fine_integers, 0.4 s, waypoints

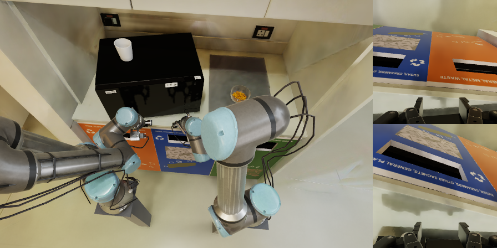R 418 34 49, 58 21 -79, -34 94 0, 58. L 363 254 68, 43 5 -90, -12 99 0, 56. Camera -187 -8 991, 53 2 -85, 8 -100 3
41789,3404,4884,-4311,24496,1508,5773,36268,25401,6759,-1574,26892,365,5617

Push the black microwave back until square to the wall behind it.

44263,4405,3764,-3374,24865,1133,637,38277,25101,5102,-2226,25957,656,637
